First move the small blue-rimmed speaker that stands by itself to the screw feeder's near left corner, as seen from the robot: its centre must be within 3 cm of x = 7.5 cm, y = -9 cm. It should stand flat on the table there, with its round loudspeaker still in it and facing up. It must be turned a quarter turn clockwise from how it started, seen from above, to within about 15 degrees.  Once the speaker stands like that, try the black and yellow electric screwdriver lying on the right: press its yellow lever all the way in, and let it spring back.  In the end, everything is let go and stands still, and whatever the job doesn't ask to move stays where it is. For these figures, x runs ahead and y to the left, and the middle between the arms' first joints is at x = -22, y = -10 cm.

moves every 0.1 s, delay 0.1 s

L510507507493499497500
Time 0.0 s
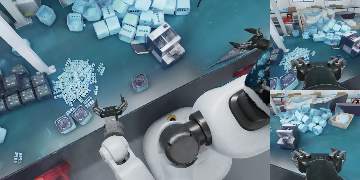C576 R620783389445558560575502566103e679739256 L470779315484557581598502518102e534732180

L520513515485497494500
L528509523484498493500e370443496
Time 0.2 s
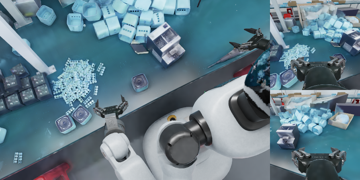C576 R620783389445558560575502566103e679739256 L472782317484565574598499522102e522728180

L533517518481499493500e348431521
L535522516478498492500e353447554
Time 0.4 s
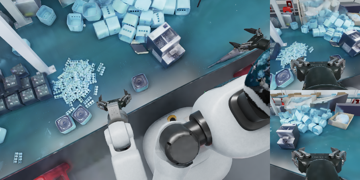C576 R620783389445558560575502566103e679739256 L477783321486572568597496524102e499719182

L536524516476498492500e365461584
L534523516475497493500e363429625
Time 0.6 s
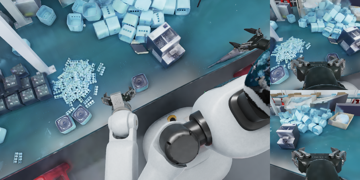C576 R620783389445558560575502566103e679739256 L484787326490580559596493526102e475712194

L528523514474497495500e380358683
L516525507472495498500e424351694
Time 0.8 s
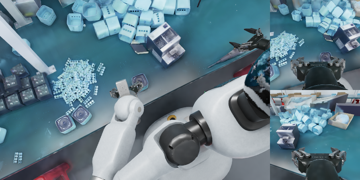C576 R620783389445558560575502566103e679739256 L491789330495585553596489526102e459702210

L514525510471493499500e467385687
L512517512480495500500e492435632
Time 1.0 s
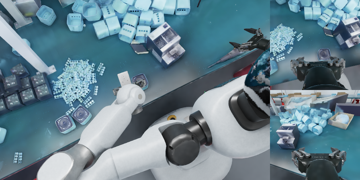C576 R620783389445558560575502566103e679739256 L494792329497592538595491531102e446681237

L515513518486496500500e506472595
L514512515488497499500
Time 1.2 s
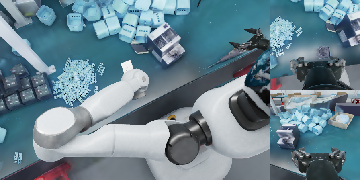C576 R620783389445558560575502566103e679739256 L497795332496597525593495535102e445669262

L511509515490497498500
L504505510495498499500
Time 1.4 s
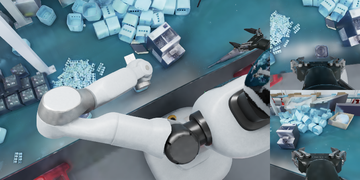C576 R620783389445558560575502566103e679739256 L502798335498599514592496538102e448667276

L502504509496499500500
L506505506494498499500e501512516
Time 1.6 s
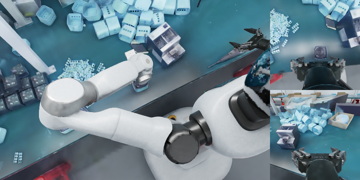C576 R620783389445558560575502566103e679739256 L502799336498599513592497539102e448667280

L506504508495498499500e500515513
L505504506496498499500
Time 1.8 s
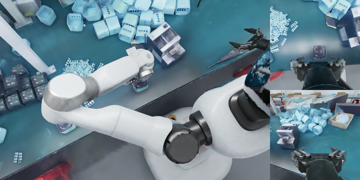C576 R620783389445558560575502566103e679739256 L503800337498600508592498540102e449669283

L504504505496499499500
L503503505496499499500
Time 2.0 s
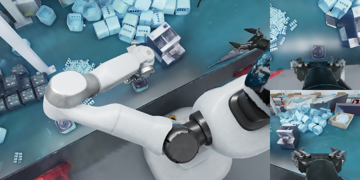C576 R620783389445558560575502566103e679739256 L505800338499600505591499541102e449670286

L502503505497499500500e498516504
L503503505497499500500e496520502
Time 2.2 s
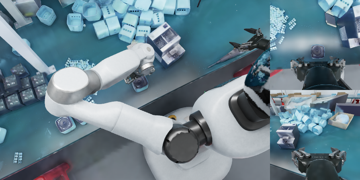C576 R620783389445558560575502566103e679739256 L505801338500600502591499542102e450672288

L504503503
L501501503
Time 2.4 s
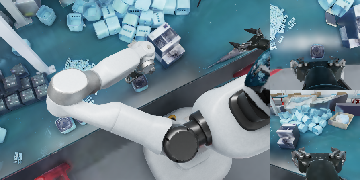C576 R620783389445558560575502566103e679739256 L506801339500600500591500542102e449675288

hold
hold
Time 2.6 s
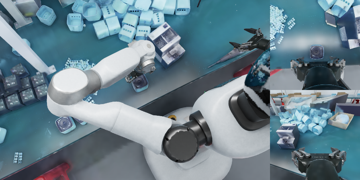C576 R620783389445558560575502566103e679739256 L506802339500600500591500542102e449676289

hold
L500515502499501500500
L501530503499503500500
L500531502e500525508
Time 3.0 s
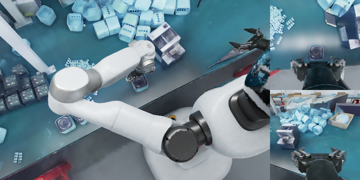C576 R620783389445558560575502566103e679739256 L507807340500600500592500540102e450679291

L499531500e499527505
L500532502500501500500
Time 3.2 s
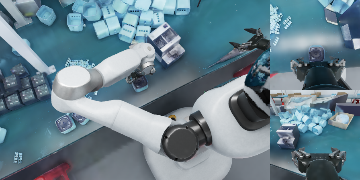C576 R620783389445558560575502566103e679739256 L507812340500600499592501540102e450683293

L500527501
L498523500
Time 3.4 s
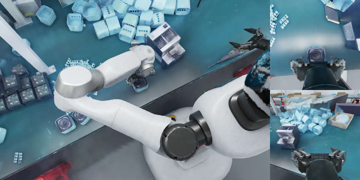C576 R620783389445558560575502566103e679739256 L507819341500600499592500539102e451688295

L498521500
L499515499
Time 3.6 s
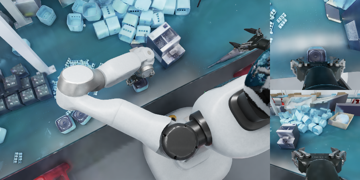C576 R620783389445558560575502566103e679739256 L507822341500600499592500539102e451689296

L499506500500499500460
L499501501501500500460
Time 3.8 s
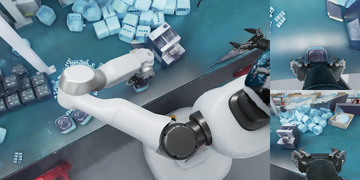C576 R620783389445558560575502566103e679739256 L507825341500600499592501539092e452691297

L500500500501500500464
L500500499500500500484
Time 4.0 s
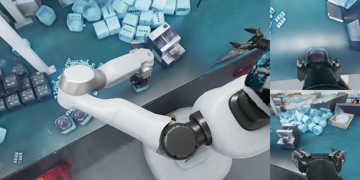C576 R620783389445558560575502566103e679739256 L506825341500600500592500539073e452691297

L500500499500500500483
L500500499500500500483
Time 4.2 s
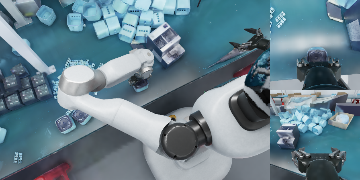C576 R620783389445558560575502566103e679739256 L506825341500600500592500539073e451691296

L500493499
L500485499
L501481501e499485496
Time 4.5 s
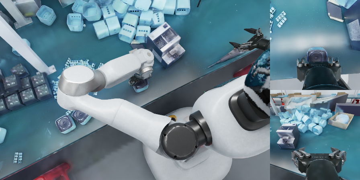C576 R620783389445558560575502566103e679739256 L506823340499600499592501539073e451689296

L502480502e498486496
L501488501
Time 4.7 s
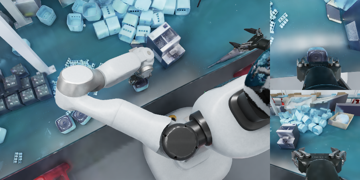C576 R620783389445558560575502566103e679739256 L506819341499600500592501539073e451687295

L501496500
L500498501
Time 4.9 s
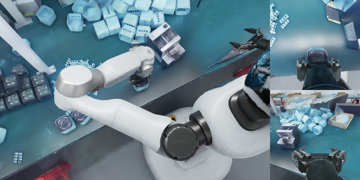C576 R620783389445558560575502566103e679739256 L506818340500600500592501539073e451686295

L500498501
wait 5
L507500501500508500490
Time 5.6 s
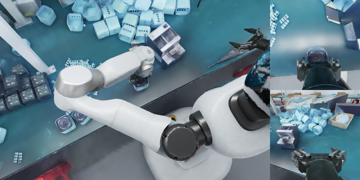C576 R620783389445558560575502566103e679739256 L506817341500600500592500539073e451686295

L514500502500517500490
L518500502500520499490
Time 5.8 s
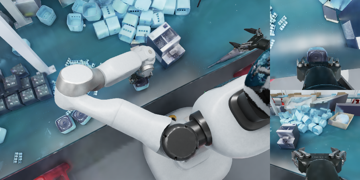C576 R620783389445558560575502566103e679739256 L508817341499600500595501531073e451686296

L516501501499519500490
L515501501499519500490
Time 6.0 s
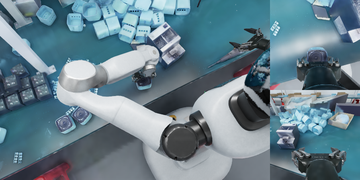C576 R620783389445558560575502566103e679739256 L512817341500600500599500517073e453685299

L516501502500519500490
L514501502500519500490e517485524
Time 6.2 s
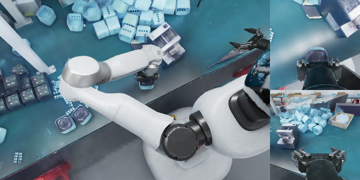C576 R620783389445558560575502566103e679739256 L515817342500600500600500503073e455685303

L516501501500519500490e520481527
L513500502500519501490
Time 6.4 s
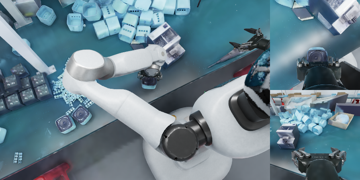C576 R620783389445558560575502566103e679739256 L519817343500600500599500485073e460682309

L515501500500520500490
L516501501500520500490e523484523
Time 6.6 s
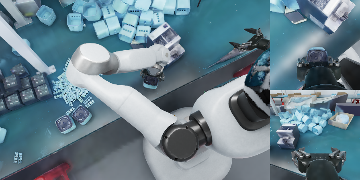C576 R620783389445558560575502566103e679739256 L521817343500600500597500474073e462680312

L517501500499519500490e528480526
L513500502500519501490
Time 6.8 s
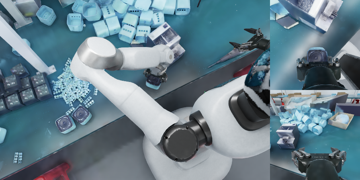C576 R620783389445558560575502566103e679739256 L526817343500600500592499460073e467677316

L512501502500519501490
L514501502500519500490e528485520
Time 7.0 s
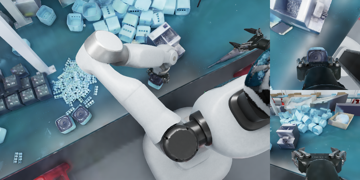C576 R620783389445558560575502566103e679739256 L529817343499600500583500444073e473674322

L516501503500519500490e532481522
L512501504500519501490
